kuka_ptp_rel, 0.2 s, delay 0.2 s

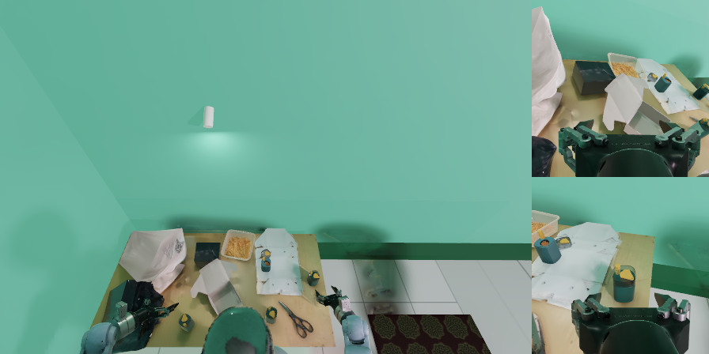R joints -88 64 50 109 17 -31 -25, 416 -369 133, 75 18 -64, 23 -97 0, 87. L joints 110 -47 -73 -114 -48 36 44, 326 361 249, 62 -51 -60, -39 -86 33, 104. Camera -43 -38 1427, 70 -2 -72, -1 -100 2

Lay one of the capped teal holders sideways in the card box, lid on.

R: PTP_REL {A1 0.53, A2 0.07, A3 -0.59, A4 -0.57, A5 -0.27, A6 0.18, A7 0.20}
R: GRIP(85.6)
L: PTP_REL {A1 1.73, A2 2.44, A3 0.49, A4 0.30, A5 -3.11, A6 -0.84, A7 -1.74}
